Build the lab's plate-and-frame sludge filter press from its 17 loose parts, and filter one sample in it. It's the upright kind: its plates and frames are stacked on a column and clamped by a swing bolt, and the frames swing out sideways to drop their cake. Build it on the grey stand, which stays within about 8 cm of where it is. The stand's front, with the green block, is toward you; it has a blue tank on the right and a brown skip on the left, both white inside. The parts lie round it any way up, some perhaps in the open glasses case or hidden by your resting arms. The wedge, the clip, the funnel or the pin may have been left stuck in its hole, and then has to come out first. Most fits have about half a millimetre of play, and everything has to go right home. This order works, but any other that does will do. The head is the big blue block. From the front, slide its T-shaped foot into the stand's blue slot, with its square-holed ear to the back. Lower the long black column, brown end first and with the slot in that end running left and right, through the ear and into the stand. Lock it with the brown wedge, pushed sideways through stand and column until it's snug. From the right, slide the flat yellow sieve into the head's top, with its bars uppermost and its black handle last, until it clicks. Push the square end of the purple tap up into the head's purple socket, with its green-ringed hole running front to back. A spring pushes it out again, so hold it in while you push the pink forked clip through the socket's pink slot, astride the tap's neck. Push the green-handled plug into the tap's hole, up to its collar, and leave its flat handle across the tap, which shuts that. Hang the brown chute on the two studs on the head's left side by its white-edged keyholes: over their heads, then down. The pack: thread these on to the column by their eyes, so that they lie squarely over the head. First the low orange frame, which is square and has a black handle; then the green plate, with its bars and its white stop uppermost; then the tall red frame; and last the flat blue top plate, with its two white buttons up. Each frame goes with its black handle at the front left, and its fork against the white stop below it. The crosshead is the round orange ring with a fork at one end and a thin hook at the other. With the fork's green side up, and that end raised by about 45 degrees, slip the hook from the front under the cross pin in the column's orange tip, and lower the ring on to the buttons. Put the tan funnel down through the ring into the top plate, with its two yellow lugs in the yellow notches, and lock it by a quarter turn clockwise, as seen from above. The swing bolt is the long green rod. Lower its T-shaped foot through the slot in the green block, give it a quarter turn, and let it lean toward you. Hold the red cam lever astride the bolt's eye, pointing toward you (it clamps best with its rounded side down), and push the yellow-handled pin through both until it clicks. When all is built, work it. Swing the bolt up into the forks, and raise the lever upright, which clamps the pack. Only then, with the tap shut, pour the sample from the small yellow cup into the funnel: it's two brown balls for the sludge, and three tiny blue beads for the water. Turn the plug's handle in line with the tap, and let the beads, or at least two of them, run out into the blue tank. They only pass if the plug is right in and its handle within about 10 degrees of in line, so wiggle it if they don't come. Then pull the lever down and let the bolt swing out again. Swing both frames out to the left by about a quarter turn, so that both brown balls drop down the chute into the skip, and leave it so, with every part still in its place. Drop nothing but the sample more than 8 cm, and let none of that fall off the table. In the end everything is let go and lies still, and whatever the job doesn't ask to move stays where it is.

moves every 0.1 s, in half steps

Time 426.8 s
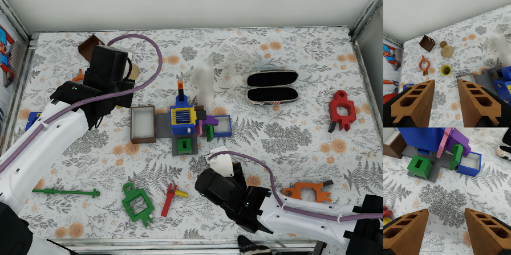C565 R515704311483574566595494531062 L450667358490574566596525487037

R393442564560536536500 L495490531503538473500
R396430564555530542500 L501490526504534478500
R396426574554530548500 L506498533504536478500
R398434578549530548500 L512508541503538476500
R390450576548528547500 L506512550503538476500
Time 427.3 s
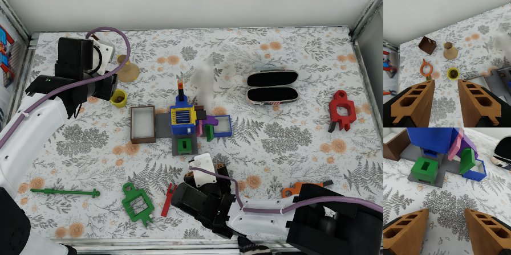C565 R506709314495561579596481520062 L438670366501576564595519477037

R399450565543522546500 L511496543505534477500
R420446553535518546500 L517486547510534476500
R438446544529514543500 L520486552511536475500
R443446541523512543500 L511496561511536475500
R443446541523510543500 L517498547510532476500
